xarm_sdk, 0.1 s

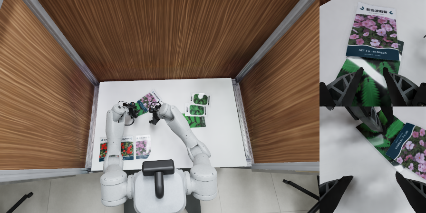R 433 38 54, 15 46 -87, 94 -35 -2, 82. L 506 142 36, 37 -44 -82, -77 -64 0, 40. Camera 76 -16 1301, 33 -1 -95, -6 -100 -1
right.set_servo_cartesian([432.9, 38.3, 54.4, -178.4, -29.1, 68.8])
right.set_gripper_position(843)
left.set_servo_cartesian([505.6, 142.2, 35.6, -179.8, -34.8, -50.1])
left.set_gripper_position(415)

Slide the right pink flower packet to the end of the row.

right.set_servo_cartesian([468.6, 36.5, 52.3, -178.2, -30.7, 65.2])
right.set_gripper_position(850)
left.set_servo_cartesian([505.5, 142.2, 35.5, -179.8, -34.7, -50.1])
left.set_gripper_position(410)
